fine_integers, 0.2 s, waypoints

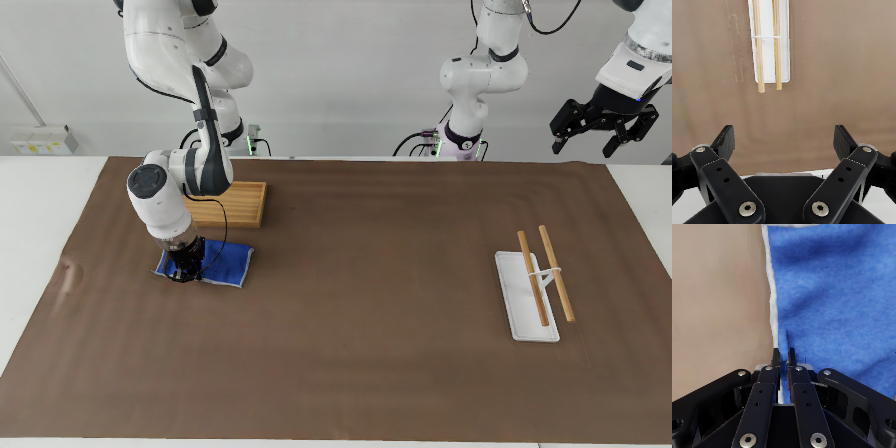R 575 -378 13, 2 0 -100, -98 20 -2, 9. L 523 413 383, -2 -1 -100, -8 -100 1, 89. Camera 1057 -42 879, -59 1 -80, 0 100 1
57517,-37818,1269,-19847,24182,-188,908,52268,41350,38276,31266,-1271,-275,8880

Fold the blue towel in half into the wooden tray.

56908,-37844,2533,-19894,24231,-104,0,52268,41350,38276,31266,-1270,-275,8880
